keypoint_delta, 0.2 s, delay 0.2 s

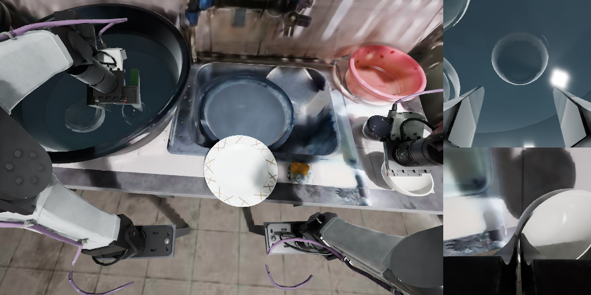R 464 473 134, 31 92 25, 95 -30 -8, 2. L -292 467 333, 1 95 33, 100 -1 2, 87. Camera 752, 1 92 39, 100 -2 0

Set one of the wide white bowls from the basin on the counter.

R501503500502495513493498514 L500500500504500500495500500
